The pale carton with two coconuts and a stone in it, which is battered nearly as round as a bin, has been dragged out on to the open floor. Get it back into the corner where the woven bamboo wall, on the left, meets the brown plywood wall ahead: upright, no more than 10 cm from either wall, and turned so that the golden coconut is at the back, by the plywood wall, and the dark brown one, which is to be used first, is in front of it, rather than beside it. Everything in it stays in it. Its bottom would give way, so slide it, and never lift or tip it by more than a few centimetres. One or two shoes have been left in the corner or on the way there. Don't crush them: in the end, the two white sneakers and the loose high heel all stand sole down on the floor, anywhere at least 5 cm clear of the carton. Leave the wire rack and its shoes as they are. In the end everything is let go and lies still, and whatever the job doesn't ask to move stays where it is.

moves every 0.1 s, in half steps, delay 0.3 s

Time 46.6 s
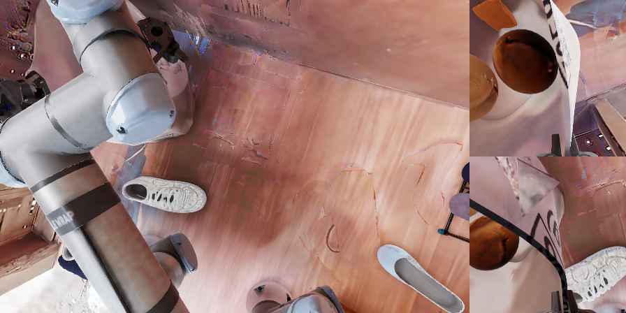C597 R433643275477594474575500434008 L374648278492599506435499424009

R496504500
R497504499
R497504499
R497504499
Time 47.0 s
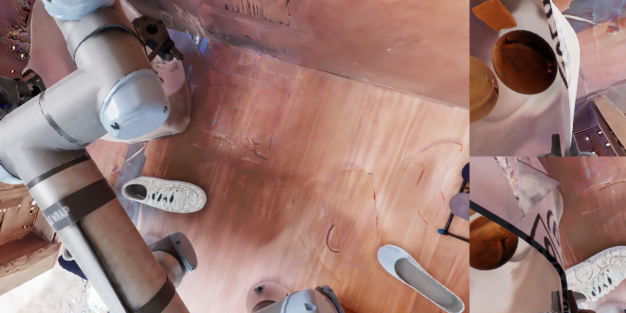C597 R432644276477594474575500434008 L372649279492599506435500424009

R499504498
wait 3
R500496500 L502494499
R498490501 L499488498
R495490503500498500492 L497488499500498500491
R493488504 L493488499
R490492507500496500492 L491492500501496502491
R488494508 L489496501
R487498509500494500492 L489498501
R487500509 L487500502500496500491
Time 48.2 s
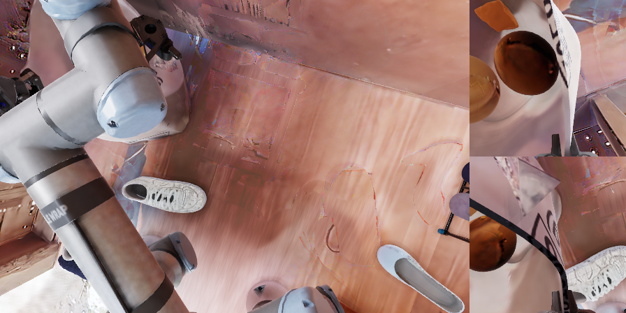C597 R431644276478594474575499434007 L372648279492600506436500424009

R487502506 L489504501
R489504505 L492506502
R493502504 L494504501
R495502503 L496504502
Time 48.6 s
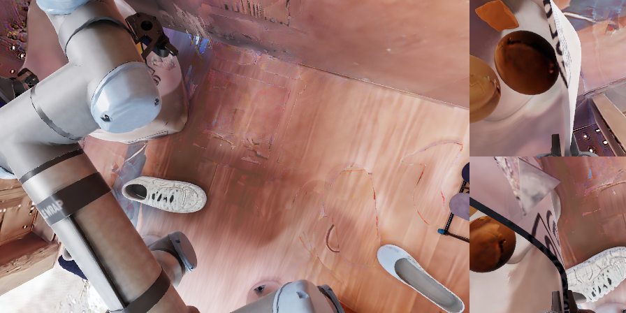C597 R430644277479594473577499436007 L371648279492599506437500423009

R496500502
hold
hold
hold
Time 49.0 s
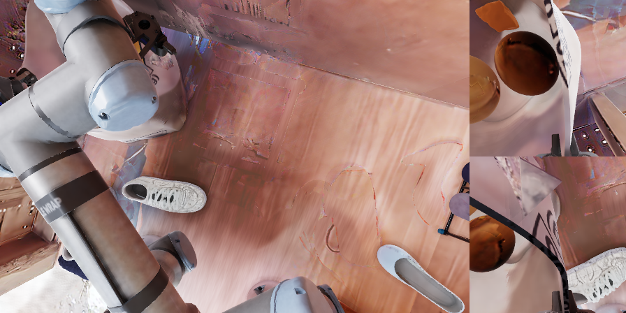C597 R429644277479594473577499436007 L370648279492599506437500422009

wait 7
R498496501501500502540 L500500500500498500539
R498496501501500502540 L500500500500498500539
R498496501501500502540 L500500500500498500539
R498498501501500502540 L501500497500500500539
R502498499500500500532 L499500498498500501530
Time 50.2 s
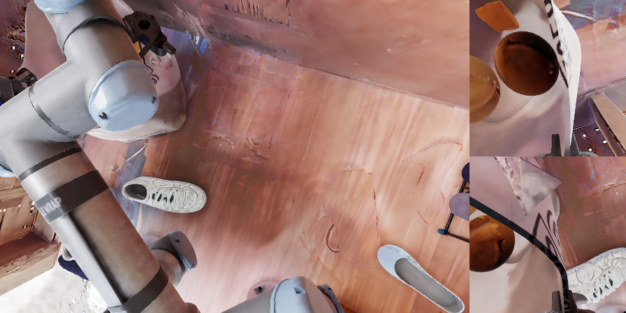C597 R429645277479594473577499436007 L370648280492599506437500422009

R502498499500500500517 L499500498498500501515
hold
hold
hold
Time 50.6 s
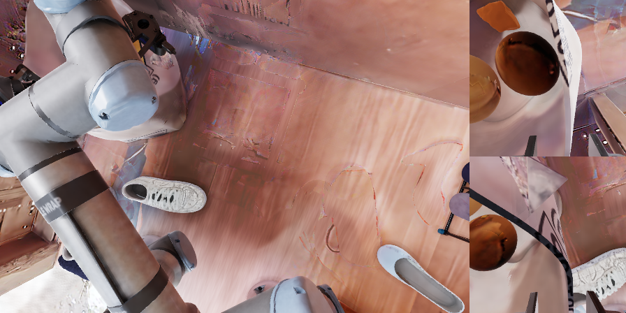C597 R429644278478594474577500436045 L370648280492599507438500422048

hold
hold
hold
hold
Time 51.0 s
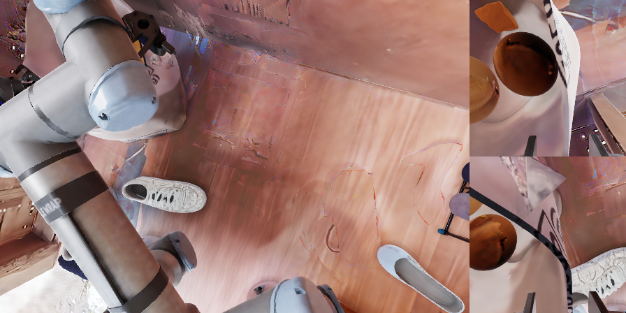C597 R429644277478594474577500436048 L370648279492600506438499422048

hold
R501492497 L501492497
R501484497 L500484496
R505464488 L505462487
R510442479 L506444477
R522422454 L513424449
R532410430 L520414423
R543414407 L527416397
R551422390 L532422379
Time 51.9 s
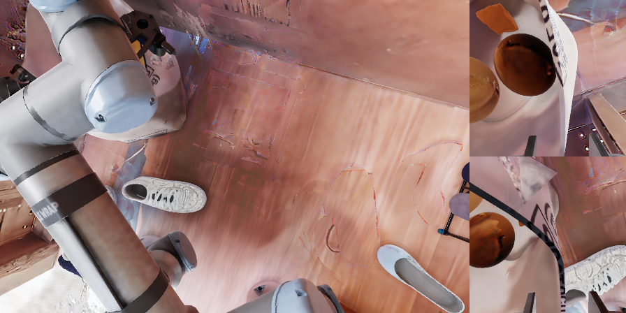C597 R430641276479594473577499436048 L370645278492600506438499422048

R546442399 L529440392
R539456412 L525456405
R526472440 L517474436
R516484461 L511484459
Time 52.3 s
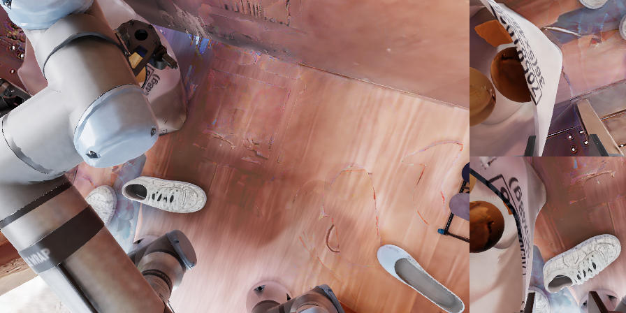C597 R434630266478594474577500436048 L373635268492599506438499422048

R507492479 L506492477
R504498489 L504498489
R500500496 L502500495
L503500496
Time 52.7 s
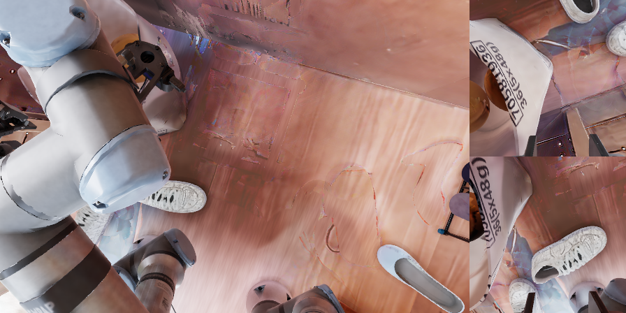C597 R438626258478594474577500436048 L375631259492599506438500422048

hold
hold
hold
hold
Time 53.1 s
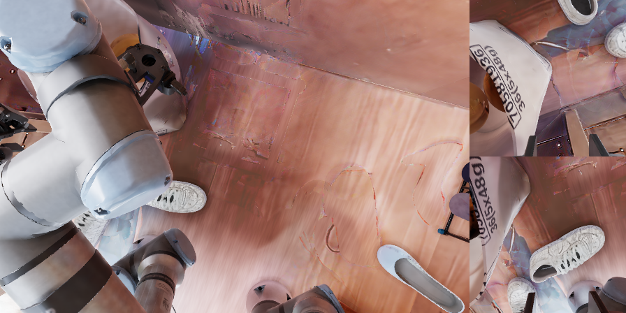C597 R439626257478594474577500436048 L376630258492600506438500422048

hold
hold
hold
hold
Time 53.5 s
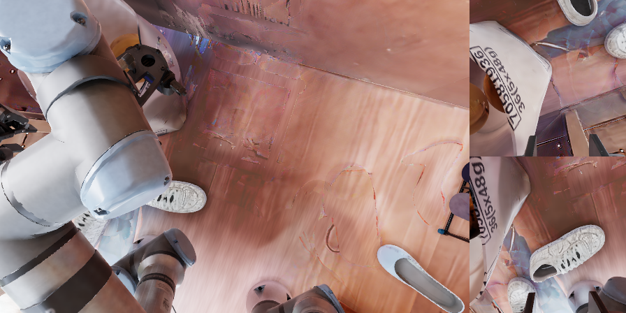C597 R439626257478594474577500436048 L376630258492600506438500422048

hold
hold
hold
hold
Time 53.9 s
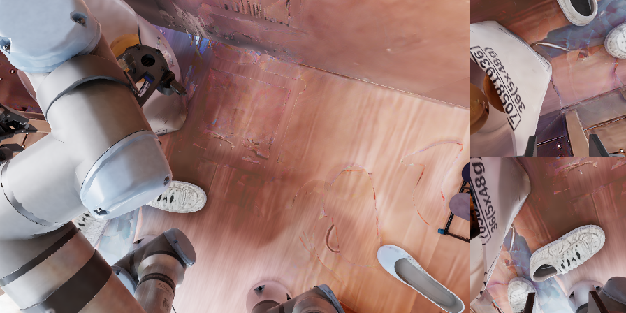C597 R438626257478594474577500436048 L376630258492600506438500422048

hold
hold
hold
hold
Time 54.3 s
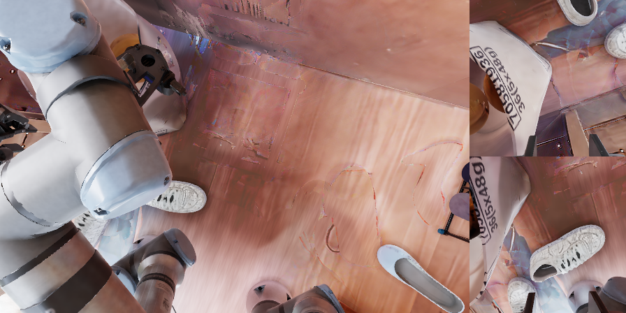C597 R438626257478594474577500436048 L376630258492600506438500422048

done
